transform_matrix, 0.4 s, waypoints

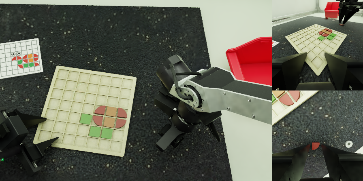R 223 -171 23, 1 0 -100, 69 -72 0, 35. L 239 132 14, 47 -66 -58, -83 -55 -5, 54. Camera 9 3 691, 44 -11 -89, -5 -99 10
right matrix: 0.719 0.695 0.007 0.223 0.695 -0.719 0.000 -0.171 0.005 0.005 -1.000 0.023; gripper: 0.035
left matrix: 0.282 -0.835 0.473 0.239 -0.508 -0.548 -0.665 0.132 0.814 -0.053 -0.578 0.014; gripper: 0.054

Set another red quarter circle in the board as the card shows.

right matrix: 0.717 0.697 0.004 0.223 0.697 -0.717 -0.006 -0.171 -0.001 0.007 -1.000 0.014; gripper: 0.036
left matrix: 0.370 -0.823 0.432 0.223 -0.553 -0.568 -0.609 0.144 0.747 -0.013 -0.665 -0.008; gripper: 0.052
